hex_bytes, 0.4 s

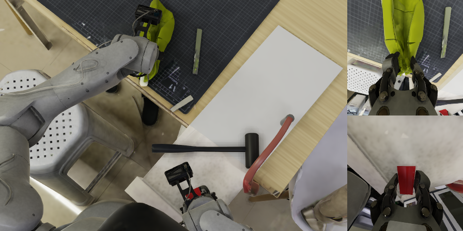R 63 1196 19, -6 97 23, 90 -4 43, 43. L -67 1151 443, 11 92 38, 97 -1 -26, 26. Camera 1218, 0 98 21, 100 0 0

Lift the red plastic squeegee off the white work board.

8028038007FD8027FFBB98227F77AC80B7F0809FFF
